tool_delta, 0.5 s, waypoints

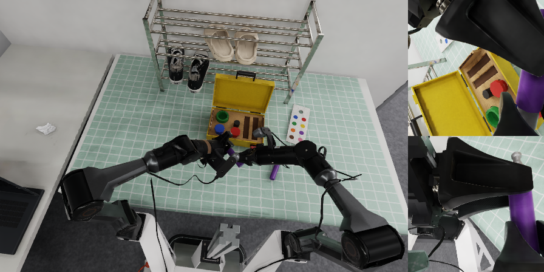R 130 696 323, -81 55 20, 58 70 43, 21. L 97 693 355, 61 69 40, -57 73 -38, 32. Camera 910, 2 87 50, 100 -3 0

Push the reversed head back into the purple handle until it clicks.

R499503499500500499479 L493501501499498500501
